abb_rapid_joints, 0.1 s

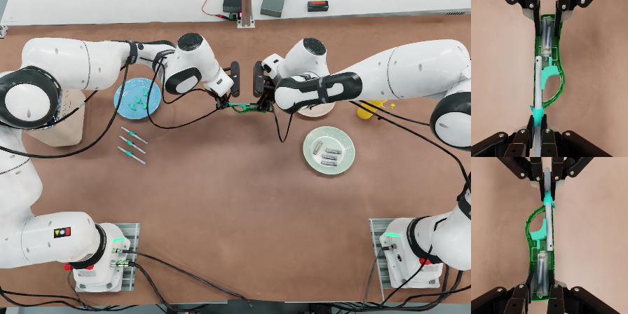R joints 23 34 19 -109 12 156 -61, 497 -42 91, 2 37 -93, 100 -5 0, 21. L joints 9 47 -50 -107 38 141 32, 510 90 86, 0 -24 -97, -100 2 0, 12. Camera -40 44 1050, 33 1 -95, -2 -100 -2
T_ROB_R: MoveAbsJ [23.1,34.4,19.3,-109.4,12.5,156.0,-60.6], vmax, fine, tool0;
T_ROB_R: g_MoveTo 21.5;
T_ROB_L: MoveAbsJ [9.5,47.2,-50.3,-106.5,37.7,141.3,31.9], vmax, fine, tool0;
T_ROB_L: g_MoveTo 11.6;

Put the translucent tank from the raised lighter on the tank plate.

T_ROB_R: MoveAbsJ [23.1,34.9,19.4,-108.7,12.4,156.2,-60.8], vmax, fine, tool0;
T_ROB_R: g_MoveTo 22.2;
T_ROB_L: g_MoveTo 0.0;
